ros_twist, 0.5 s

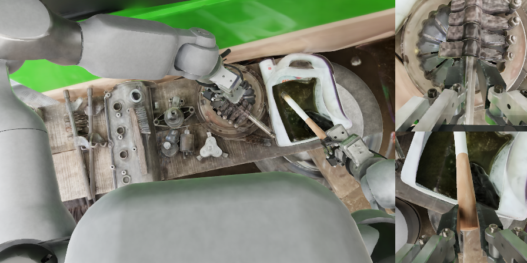R 219 -350 117, 43 8 -90, 57 -80 20, 20. L 356 -88 116, -8 -30 -95, -78 62 -13, 16. Camera 105 7 1120, 15 -1 -99, -6 -100 0

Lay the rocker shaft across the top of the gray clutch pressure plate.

right_twist: {linear: {x: 0.002, y: 0.006, z: -0.014}, angular: {x: -0.02, y: 0.04, z: 0.00}}
right_gripper: {position: 0.000}
left_twist: {linear: {x: 0.008, y: -0.003, z: -0.015}, angular: {x: 0.01, y: 0.00, z: -0.05}}
left_gripper: {position: 0.000}
